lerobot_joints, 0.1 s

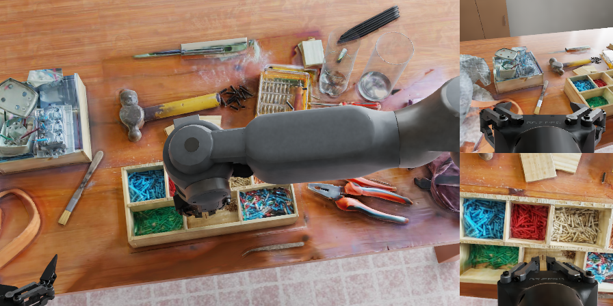R joints 4 78 -69 94 157 -12 79, 358 57 29, 0 0 -100, 9 -100 0, 12. L joints 129 -72 -73 -136 -29 30 30, 304 335 159, 79 -22 -57, -26 -96 1, 102. Camera 107 45 986, 35 -5 -93, -13 -99 0
{"right_j1.pos": 3.5, "right_j2.pos": 78.0, "right_j3.pos": -69.2, "right_j4.pos": 93.6, "right_j5.pos": 157.1, "right_j6.pos": -12.0, "right_j7.pos": 78.6, "right_grip.pos": 11, "left_j1.pos": 128.5, "left_j2.pos": -71.9, "left_j3.pos": -73.4, "left_j4.pos": -136.2, "left_j5.pos": -28.7, "left_j6.pos": 30.2, "left_j7.pos": 30.2, "left_grip.pos": 100}

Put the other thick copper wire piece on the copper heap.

{"right_j1.pos": 3.1, "right_j2.pos": 78.1, "right_j3.pos": -69.6, "right_j4.pos": 93.2, "right_j5.pos": 156.7, "right_j6.pos": -12.1, "right_j7.pos": 78.2, "right_grip.pos": 12, "left_j1.pos": 128.5, "left_j2.pos": -71.9, "left_j3.pos": -73.4, "left_j4.pos": -136.2, "left_j5.pos": -28.7, "left_j6.pos": 30.2, "left_j7.pos": 30.2, "left_grip.pos": 100}
